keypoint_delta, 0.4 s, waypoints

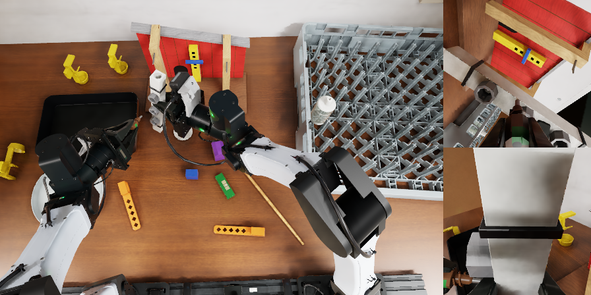R -142 602 353, -88 8 46, 47 14 87, 24. L -210 628 297, 45 31 84, -29 -84 47, 17. Camera 792, 0 93 36, 100 0 0

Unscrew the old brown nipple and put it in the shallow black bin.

R500499500507502515496498493 L460499542471556491457531500
